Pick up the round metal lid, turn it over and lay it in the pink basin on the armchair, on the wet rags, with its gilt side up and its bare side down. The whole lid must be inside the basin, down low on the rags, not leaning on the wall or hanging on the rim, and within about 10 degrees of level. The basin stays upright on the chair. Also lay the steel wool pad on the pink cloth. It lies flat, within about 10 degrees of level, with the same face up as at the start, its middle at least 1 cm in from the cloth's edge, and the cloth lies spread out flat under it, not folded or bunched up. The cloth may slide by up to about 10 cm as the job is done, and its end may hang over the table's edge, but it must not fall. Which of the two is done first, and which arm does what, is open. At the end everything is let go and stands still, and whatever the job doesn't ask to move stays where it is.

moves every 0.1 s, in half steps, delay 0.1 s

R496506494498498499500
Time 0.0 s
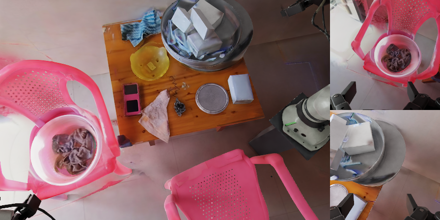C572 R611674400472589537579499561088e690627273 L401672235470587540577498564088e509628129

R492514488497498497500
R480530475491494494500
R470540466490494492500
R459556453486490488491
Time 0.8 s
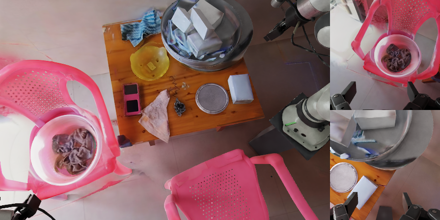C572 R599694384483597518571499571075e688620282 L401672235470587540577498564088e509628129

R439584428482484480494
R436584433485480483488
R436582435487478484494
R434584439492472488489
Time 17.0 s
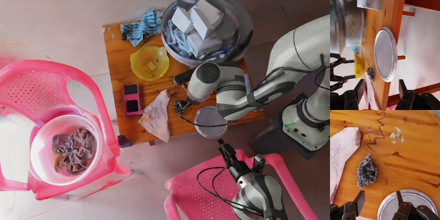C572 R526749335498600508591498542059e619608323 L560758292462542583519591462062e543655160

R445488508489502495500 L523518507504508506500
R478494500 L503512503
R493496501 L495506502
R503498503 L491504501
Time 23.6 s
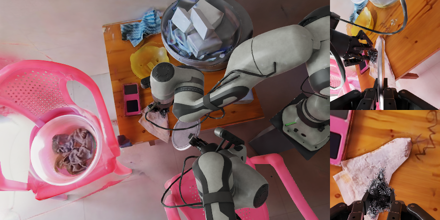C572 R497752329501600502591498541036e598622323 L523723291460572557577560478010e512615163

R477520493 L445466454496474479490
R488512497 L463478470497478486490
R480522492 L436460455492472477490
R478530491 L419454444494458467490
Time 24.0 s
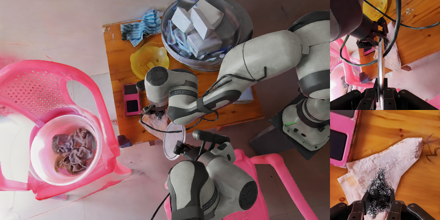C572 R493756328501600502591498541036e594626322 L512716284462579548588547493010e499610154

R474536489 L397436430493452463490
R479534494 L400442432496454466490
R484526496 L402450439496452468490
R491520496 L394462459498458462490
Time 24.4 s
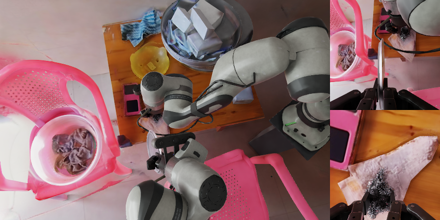C572 R490762327502600502591498541036e589631322 L492703272469589533594523526010e490612139

R493520495 L390474473501464460490
R495518496 L382496489502470458490
R494512498 L378506502502476458490
R496508498 L375512516497476460490
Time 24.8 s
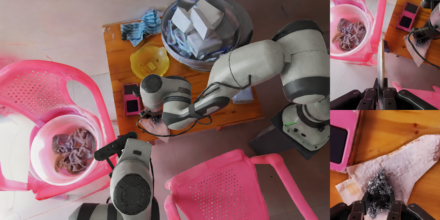C572 R489765326502600502591498541036e588633322 L468698267488595528586496551010e485614133

R496506498 L375518521489476463490
R496506498 L380522525484478470490
R496504498 L381524523485480474490
R496504498 L390544520491482479490
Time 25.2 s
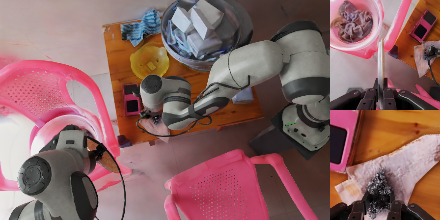C572 R489766326502600502591498541036e587634322 L441701271508597521571480567010e478605150

R496502498 L399558522499484480490
R496502498 L409582522510488480490
L412594520516492481490
L416600522523492481490
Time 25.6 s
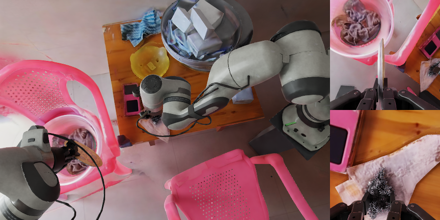C572 R489766326501600502591498541036e587634322 L420714275519595525559469574010e466601170

L418600527525492482490
L418602527525492482490
L416602526525492482490
L414600526526492483490
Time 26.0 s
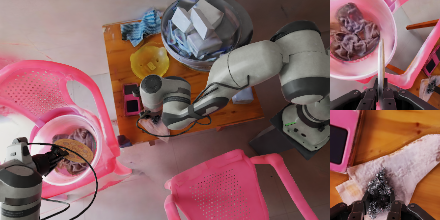C572 R488766326501600501591498540036e587634322 L402734279529586542548449571010e452604191

L412600525528492483490
L426598524526492485490
L438594526523494486490
L461586527522496489490
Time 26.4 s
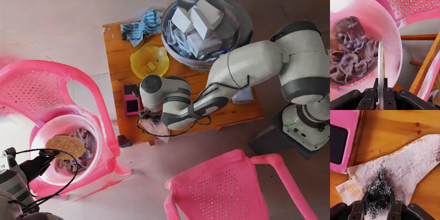C572 R488766326501600501591498540036e587634322 L385754284535573559537432563010e434617211

L474582526520496489490
L497574523516498492490
L507566525514500493490
L513554522509500495490
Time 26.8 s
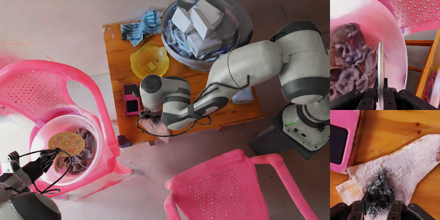C572 R488766326501600501591498540036e587634322 L381770289539562569530421554010e421632219

L512548518508500497490
L508536512
L508526507
L503516503
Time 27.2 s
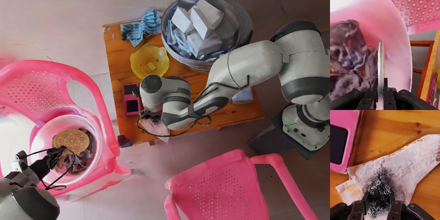C572 R488766326501600501591498540036e587634322 L383778292540558572529418550010e417639222

L504512502
L505512498
L505510498
L503506499
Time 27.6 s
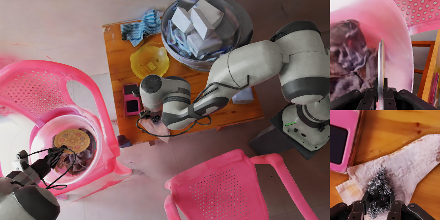C572 R488766326501600501591498540036e587634322 L383779293540558572529418550010e417640223

L503506497
L503504499
hold
hold
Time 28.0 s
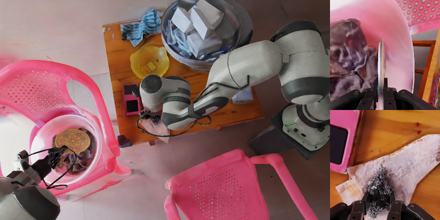C572 R488766326501600501591498540036e587634322 L383780293540558571529418550010e416641223

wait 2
L500502500501500498514
L502504501
R500500500500500500521 L503508503501500498520
R500500500500500500521 L503512508500500500511
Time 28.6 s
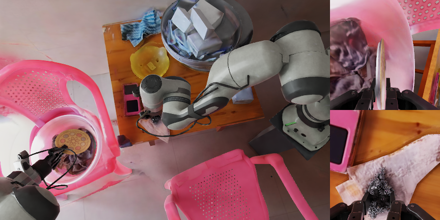C572 R488766326501600501591498540036e587634322 L383780293540557572528418550022e416641223

R500500500500500500527 L503512510499500502523
R500500500500500500518 L503512510497500501519
R500488500500500500509 L503510508497500501534
R500476500 L503510508495500502525
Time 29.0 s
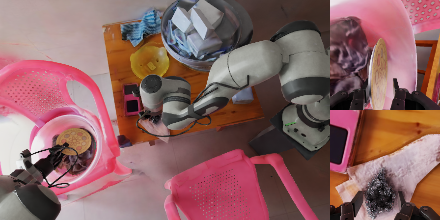C572 R488766326501600501591498540062e588633322 L384783294540558571529418550046e416643224

R504446500 L501516503490500504522
R508424501 L500522500484500507512
R526410504 L498526495481500510506
R541410510 L495528491480500511500
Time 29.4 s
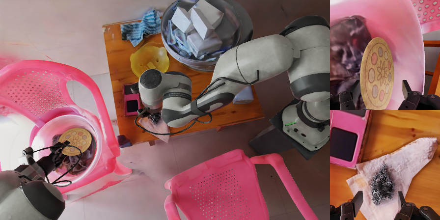C572 R488754326501600501591499540062e592628322 L384786295537565566532424557073e418643226

R553410513 L494528489478500513500
R555406514 L494528487476500512500
R546426510 L493518484478502511500
R536452508 L490510481478502511500
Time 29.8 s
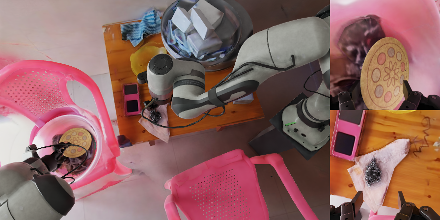C572 R497735328501600501591499540062e604617323 L383792293531577555538437567074e423643230

R517486505 L488476482484500508500
R507498503 L494446489486500507500
L498410488491500505500
L500400485492500503500
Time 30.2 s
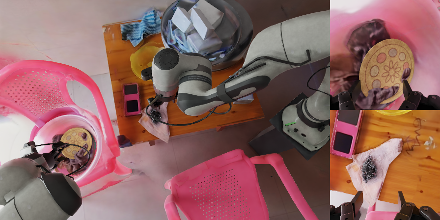C572 R500731328501600501591499541062e609613323 L381786290526585547542447573074e428637230

L495390476493500501500
L489386470490500503500
L486382464490500503500
L487382462490500503500
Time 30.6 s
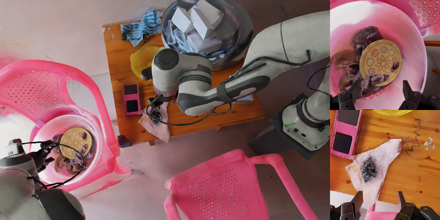C572 R501731329501600501591498541062e609613323 L378763286523587543543451576074e436622220

L491410468490500503500
L495436476493500501500
L502476490
L503494497
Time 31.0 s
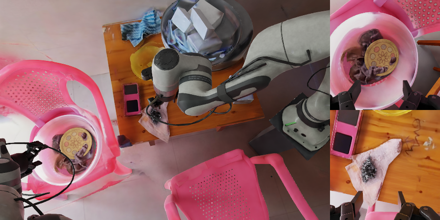C572 R501731329501600501591498540062e609613323 L376746281522590539544456578074e442613210

hold
hold
hold
hold
hold
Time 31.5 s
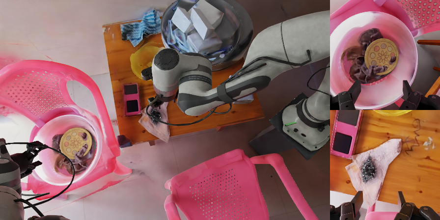C572 R501731329501600501591498540062e609613323 L377746281522590538544456578074e442613210

hold
hold
hold
hold
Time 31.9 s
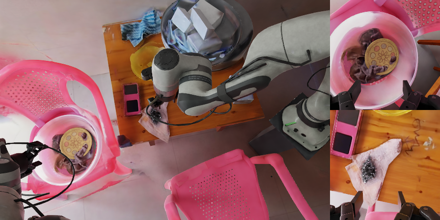C572 R501731329501600501591498540062e609613323 L377746281522590538544456578074e442613210

hold
hold
hold
hold
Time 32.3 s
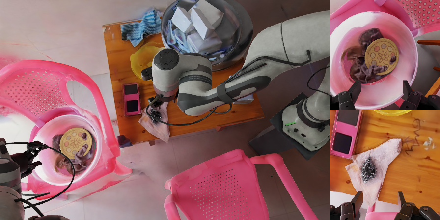C572 R501731329501600501591498540062e609613323 L377746281522590538544456578074e442613210

hold
hold
hold
hold
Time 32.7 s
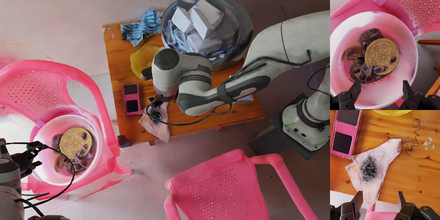C572 R501731329501600501591498540062e609613323 L377746281522590538544456578074e442613210

done
